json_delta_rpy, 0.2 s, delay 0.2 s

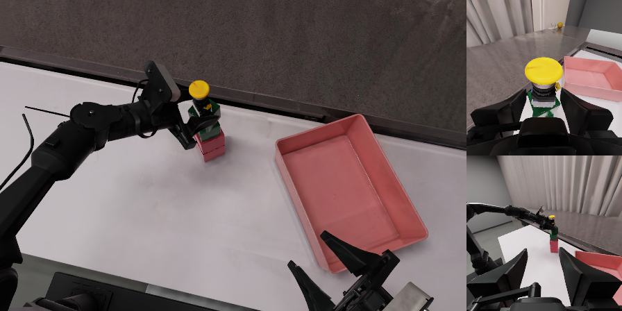R 204 -112 329, 59 79 -16, 78 -61 -13, 58. L 447 115 228, 60 -64 -48, -73 -68 -2, 65. Camera 163 -9 754, 35 7 -94, 22 -98 0

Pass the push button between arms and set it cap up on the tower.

{"left": {"position": {"x": -21.4, "y": 21.9, "z": 16.2}, "rotation": {"roll": 0.3, "pitch": 0.0, "yaw": 2.6}}}
